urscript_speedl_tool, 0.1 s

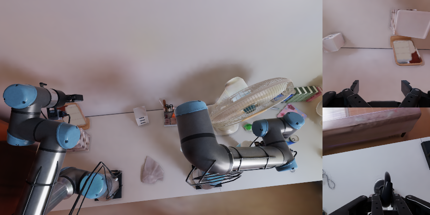R 554 935 223, -2 98 -21, -100 0 8, 21. L -455 662 416, -5 87 49, -99 1 -12, 88. Camera 1099, -2 87 49, 100 2 0

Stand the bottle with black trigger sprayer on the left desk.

speedl(in_tool([0.178, 0.140, -0.209, 0.02, 0.29, -0.08]), a=5) # right
rq_move(255) # right
speedl(in_tool([0.000, 0.000, 0.000, 0.00, 0.00, 0.00]), a=5) # left
rq_move(0) # left
